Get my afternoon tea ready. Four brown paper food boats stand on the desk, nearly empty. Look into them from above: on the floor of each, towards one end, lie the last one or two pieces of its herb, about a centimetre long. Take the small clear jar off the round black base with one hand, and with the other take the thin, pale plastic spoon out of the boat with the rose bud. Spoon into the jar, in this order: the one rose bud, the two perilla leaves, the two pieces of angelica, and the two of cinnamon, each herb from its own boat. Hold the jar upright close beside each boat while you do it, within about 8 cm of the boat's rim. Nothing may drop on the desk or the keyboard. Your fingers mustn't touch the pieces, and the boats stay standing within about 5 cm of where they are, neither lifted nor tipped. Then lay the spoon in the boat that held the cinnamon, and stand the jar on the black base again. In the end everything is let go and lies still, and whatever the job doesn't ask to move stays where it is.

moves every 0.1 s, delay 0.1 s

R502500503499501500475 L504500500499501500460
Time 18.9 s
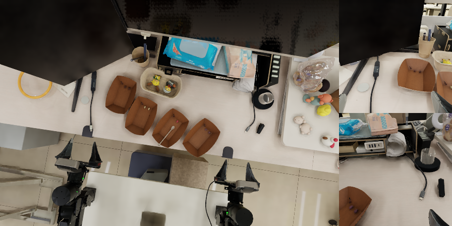C587 R567698217513517598599509486089 L416691237513508599599492488090

R504501506499501500475 L507501500498501501460
R510499515499503499485 L516500501496503502460
R514496522498504498500 L523498502494504502470
R519494532498505497500 L534497502493506503482
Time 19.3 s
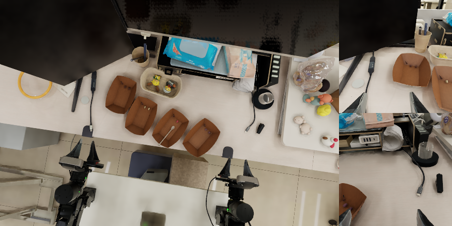C587 R569702220515524596598508482065 L421693237516514598599493485040

R525491540498506496500 L541496503492507504493
R529493546498508496500 L550498503489509505500
R531494549497509496500 L557499503487510506500
R531498547497509497500 L561504501487511506500
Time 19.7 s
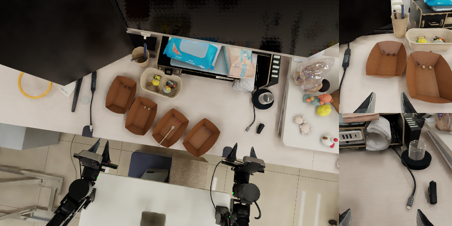C587 R576703232522531592597504476065 L436694237525529593597498474028

R530501544497508498500 L561509499487511506500
R528504541498508499500 L558513497487511505500
R528505540498509499500 L555515496488511505500
R527506539499509500500 L553519494488511506500
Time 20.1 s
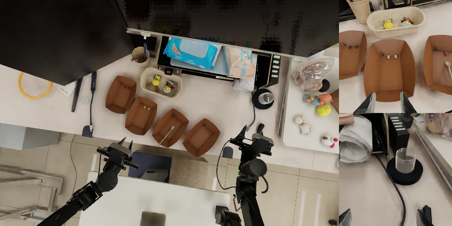C587 R588706251533537587594499465065 L461699237536550579591501458028

R527507538499509500500 L553522492488512507500
R523506532500508500500 L549522492489511506500
R520505527500507500500 L545523491490510505500
R514503518500505501500 L536519492492508504500
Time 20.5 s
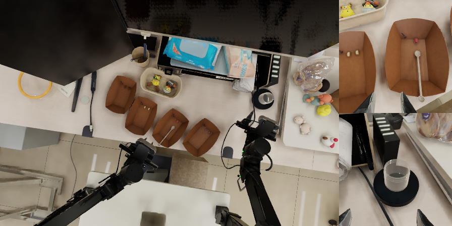C587 R596709265541539582590498456065 L480708235541564565583502445028

R510501511500504501500 L529515493493507504500
R505500505 L519509496496504503500
R503499502 L513506496497503502500
R502499500 L506502497
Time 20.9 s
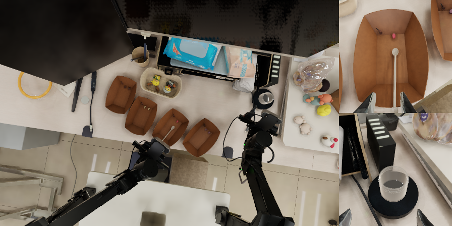C587 R599710269544540581588499453065 L490713233542571557579502439028

R502499500 L503500498
R501498500
R501498500
hold
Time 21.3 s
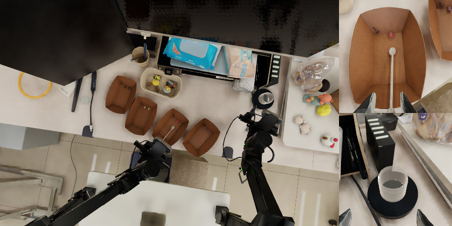C587 R599710269544540581588499453065 L491714233542571556578502438028

hold
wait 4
R502502503 L501503502
R504504505 L502506503
R509510511 L505511507
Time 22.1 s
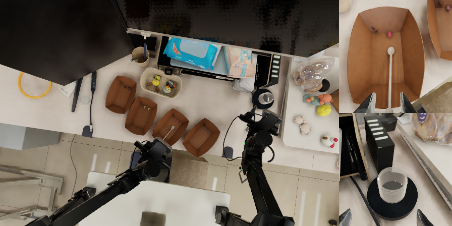C587 R600710270544540580588499452065 L491715233542572555578502438028

R512514515 L507515509
R513516519 L508518511
R512515520 L509517511501501498500
R511513519 L509514511
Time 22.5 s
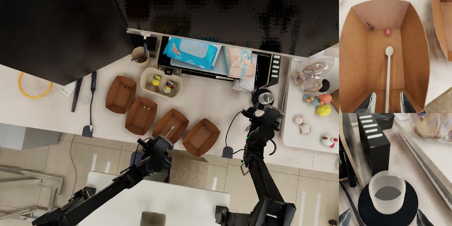C587 R604716275545540580587499451065 L493721235542573554578501438028

R510512518 L509511511
R509510518 L508509510
R509510518 L507509509
R506508514 L506507508
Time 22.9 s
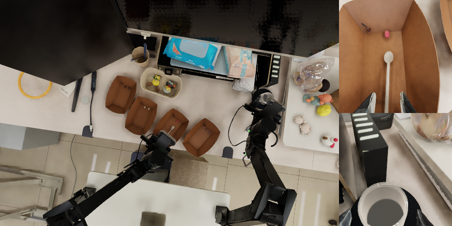C587 R609720282545540580587499451065 L496727239543572554578500438028

R504508510 L506505507
R501505505 L504501505
R500504502 L502500503
R499503500 L500499502
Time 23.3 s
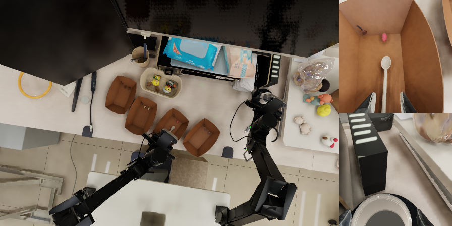C587 R610721285545539580587499451065 L497729240543572554578500438028

R499503500 L500499502
R499503500
R499503500
R499502500
hold
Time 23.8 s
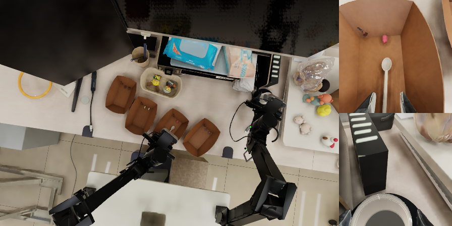C587 R610722285545540580588499452065 L498728241544571555578500437028

hold
hold
R500501500500499500460 L500501500500500500472
R500500500500499500460 L500501500500500500472
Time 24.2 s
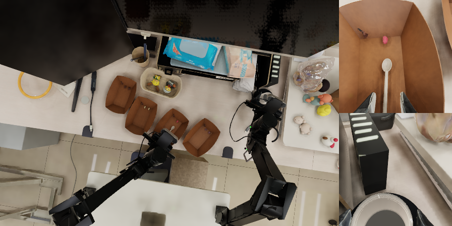C587 R610722285544540580588499452059 L498728241544571555578500437022

R500500500500500500460 L500501500500500500485
R500500500500500500460
R500500500500500500460
R500500500500500500460
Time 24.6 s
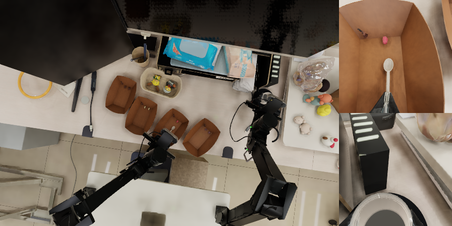C587 R610722285544540581588499453049 L498728241544571555578500437003

R499495500 L499496500499501501499
R500490500 L499492500498501502499
R500478499 L499488501496502504499
R499466500 L500484503494503505499
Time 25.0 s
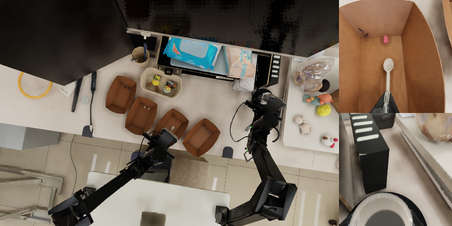C587 R610721285544541580588499453049 L497727241543573553577501437003

R492466498502495499490 L500487504493504507499
R486474495501490500490 L498492504492505508499
R473488490500482500490 L497497503492506508499
R465494486500477500490 L498499502492506508499
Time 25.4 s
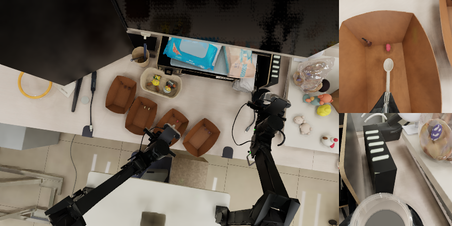C587 R607711284537540584592499460049 L498722243540580545574500433003

R457496483501472499490 L498500500495504505499
R454494483502469499490 L498500498498502503499
R453493483502468499490 L499500497
R452494482502468499490
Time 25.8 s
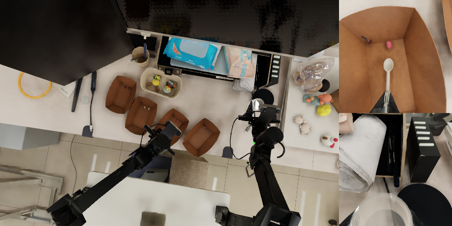C587 R591711276506541591600501493049 L497723244538584539572501430003

R451496481501468499490
R451499479501468500490
R451499478501468500490
R451499477501468500490
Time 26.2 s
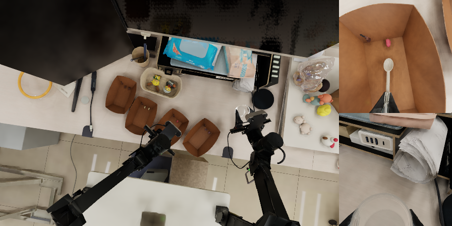C587 R574710269471539587595501531049 L497723244537584539572501430003

R451499476500468500490
R450500476500468500490
R450499476501467500490
R451499475501467501490
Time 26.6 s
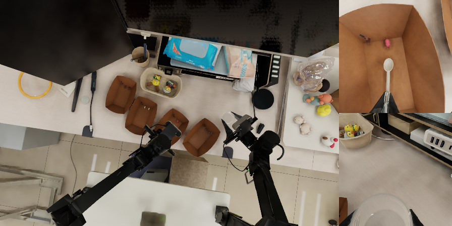C587 R558711261440539570577501564049 L497723244537584539571501430003

R451501474500467501490
R451502472499468501490
R451502471499468502490
R452501470500468502490
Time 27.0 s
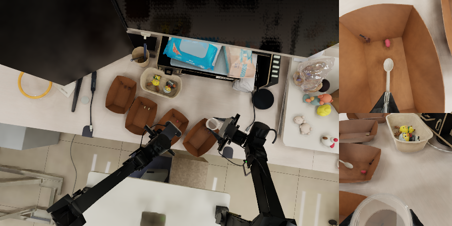C587 R541711253418540542546500589049 L497723244537584539571501430003

R458500472499471502490
R464498475499475503490
R475497481499483503490
R483497486499489503490
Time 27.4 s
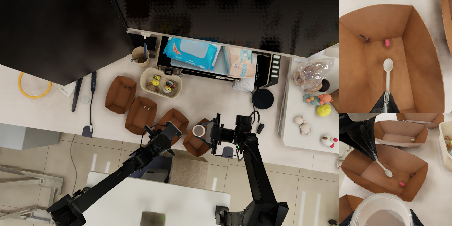C587 R527712245409540512513500599049 L497723244537584539571501430003

R491496493499494503490
R495496496499497503490
R497495496498499503490
R498495497498500503490
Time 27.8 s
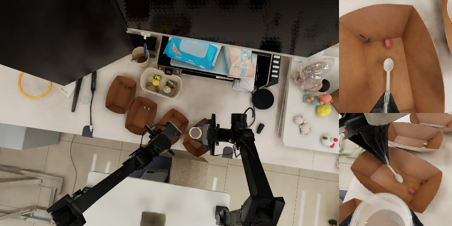C587 R524713243409540506506499600049 L497723244537584539571501430003

R498495497498500503490
R498495497498500503490
R498496498499500503490
R499497499
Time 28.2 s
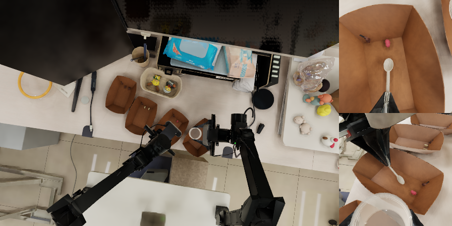C587 R524712242408539505506501600049 L497723244537584539571501430003

hold
hold
hold
hold
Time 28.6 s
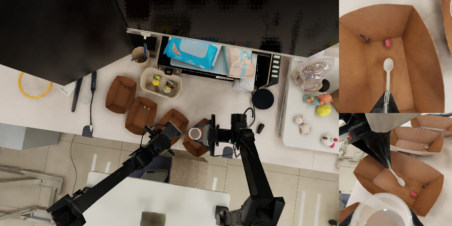C587 R524711242407538505506501600049 L497723244537584539571501430003

L501502502
L503504503
L504506504
L505510505
L506509507
L506507508500499500499
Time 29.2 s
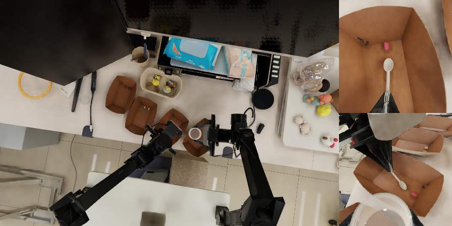C587 R524711242407537505506501600049 L498724244537584539571501430003

L506505508
L505505507
L505504507
L505504507
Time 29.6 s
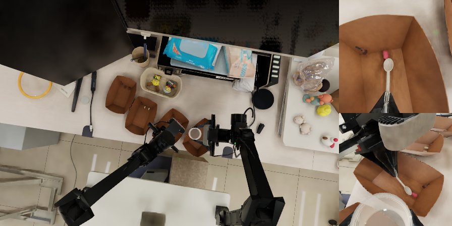C587 R524711242407537505506501600049 L501725247537584539571501430003

L504503507
L503504507
L503505505500500500499
L502505504501500498499
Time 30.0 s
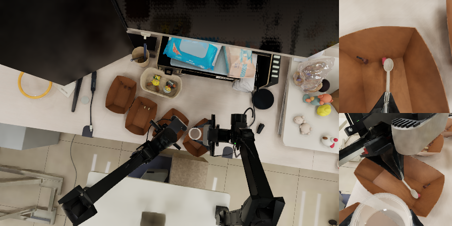C587 R524711242407537505506501600049 L503725250537584540572501430003

L501505503504500496499
L501505502505500494499
L501502502507500493499
L501500502508500492499
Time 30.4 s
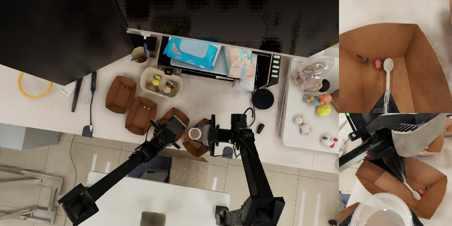C587 R524711242407537505506501600049 L503727250541580543572501430003

L502499503509500491499
L503498504509500490499
L504497505510500490499
L504496505510500490499
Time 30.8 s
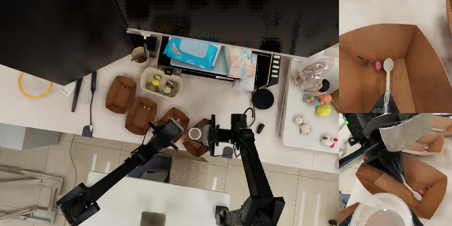C587 R524711242407537505506501600049 L503728251549571550572500430003

L503494504511499490499
L503494503510499489499
L502491502511500488499
L501488502513500487499
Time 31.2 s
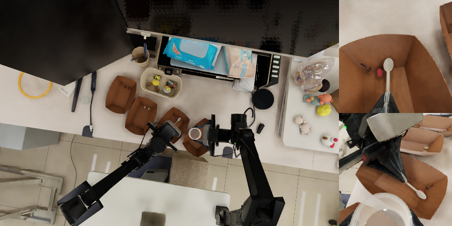C587 R524711242407537505506501600049 L504726251556559558572500430003

L500485501513500488499
L500482501512499488499
L499477500509500491499
L498474498506500494499
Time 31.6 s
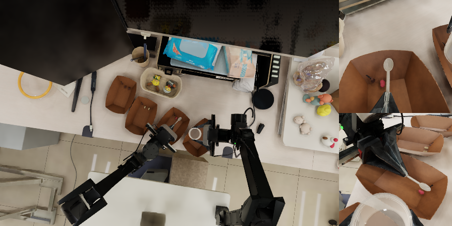C587 R524711242407537505506501600049 L504721251563542565572500430003

L498474497503500497499
L498477497
L497488497
L497494498
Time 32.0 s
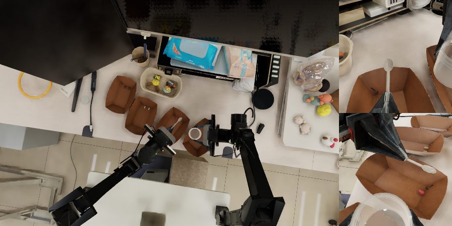C587 R524711242407537505506501600049 L503711251565536567572500430003

L498499499
hold
hold
hold
